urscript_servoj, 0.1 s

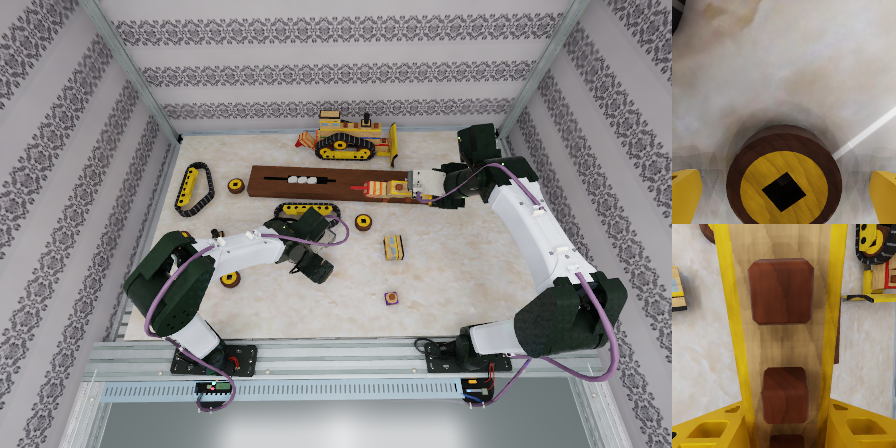R joints 6 83 78 -54 -11 -80, 351 -229 205, 47 25 -85, 88 -5 47, 31. L joints -40 97 54 -31 -1 -3, 246 78 20, 20 -17 -97, -65 -76 0, 85. Camera -102 2 848, 49 1 -87, -1 -100 -1
servoj([0.1127, 1.4487, 1.3546, -0.9453, -0.1934, -1.4040]) # right
rq_move(169) # right
servoj([-0.7038, 1.6857, 0.9365, -0.5413, -0.0097, -0.0456]) # left
rq_move(23) # left

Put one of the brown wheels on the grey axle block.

rq_move(255) # right
servoj([-0.7050, 1.7093, 0.9310, -0.5006, -0.0146, -0.0334]) # left
rq_move(21) # left
